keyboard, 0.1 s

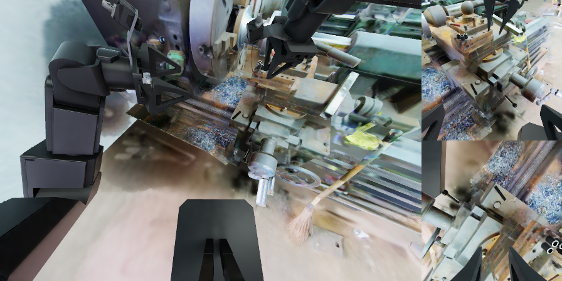R 155 196 325, -16 97 20, -15 -22 96, 26. L -74 178 261, 89 35 28, 30 1 -95, 100. Base. Camera 1376, -1 87 50, 100 1 0

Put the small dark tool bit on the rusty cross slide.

R> a10 f2 w8 i2 q3 l2 L> x1 B 0 0 -0.1
